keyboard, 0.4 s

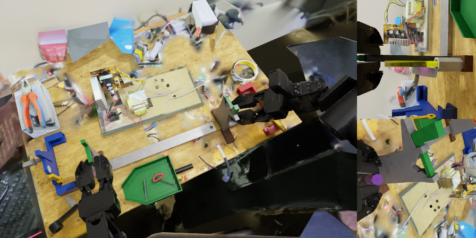R 176 744 357, -76 64 12, 15 0 99, 19. L -227 669 173, -35 34 87, -93 0 -37, 12. Camera 823, 0 91 41, 100 0 0

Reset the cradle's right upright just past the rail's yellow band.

R> a11 s4 x19 L> a2 x12
